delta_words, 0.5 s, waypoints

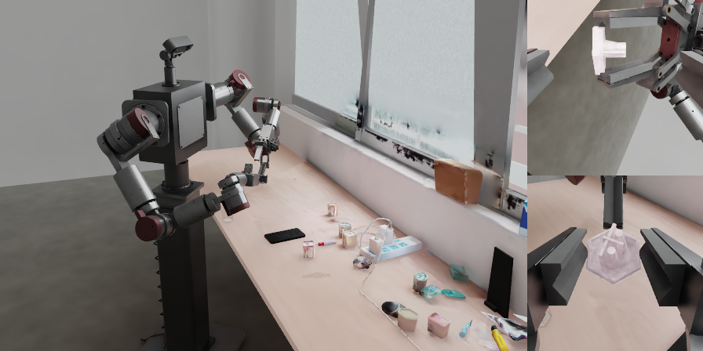R -27 640 1732, 24 30 93, 97 0 -25, 38. L -20 619 1763, -22 51 -83, -14 -86 -50, 82. Camera 869, 0 34 94, 100 0 0

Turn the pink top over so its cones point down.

R right 0 close 15 L left 9 down 31 near 39 tipaway 1 ccw 1
